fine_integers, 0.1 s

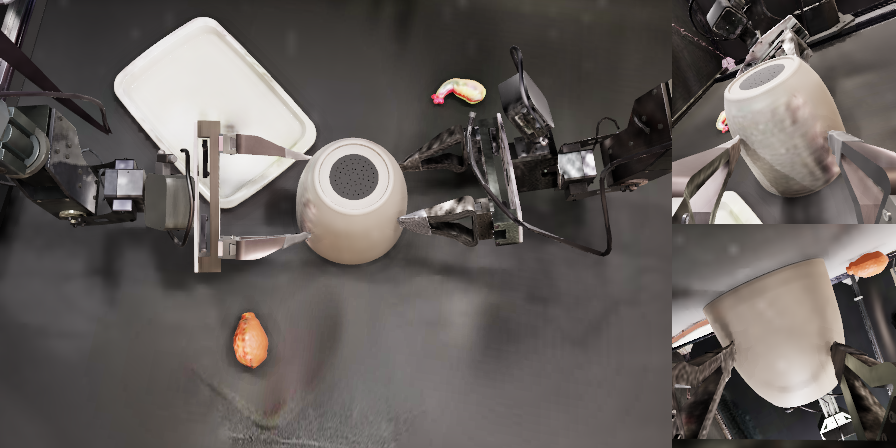R 76 -59 60, -19 96 -20, -92 -10 39, 72. L 55 51 65, 18 -97 -18, -92 -10 -38, 72. Camera -167 -12 703, 29 3 -96, 13 -99 1
7595,-5938,5987,-12963,16022,14888,7180,5490,5102,6536,12747,-15795,14919,7180

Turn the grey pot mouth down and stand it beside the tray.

7961,-6888,5841,-13180,16058,14613,7180,5483,6645,5485,13172,-16063,14537,7120
